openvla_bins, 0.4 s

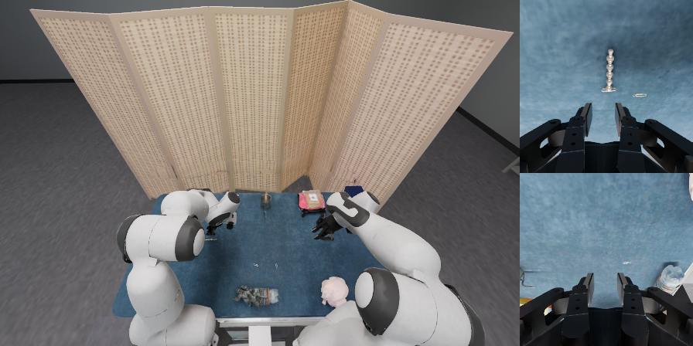R 274 295 1008, -52 60 60, 4 72 -69, 28. L -283 318 1151, -50 63 60, 4 71 -71, 28. Camera 1150, 0 -69 -72

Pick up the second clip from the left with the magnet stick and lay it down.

128 128 128 128 128 128 85 128 128 128 128 128 128 84
